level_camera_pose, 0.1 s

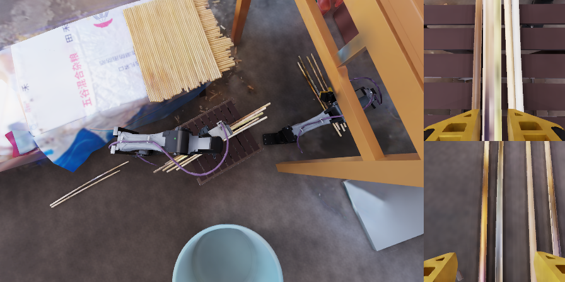R 683 960 431, -34 66 67, 90 2 44, 55. L 32 714 117, 55 77 33, 50 2 -86, 16. Camera 1028, 0 99 13, 100 0 0
R671740358466566567590502544055 L508679279555577533550502414016

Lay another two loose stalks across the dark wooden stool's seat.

R669743360469571564590501543049 L509684279555576533550501414000
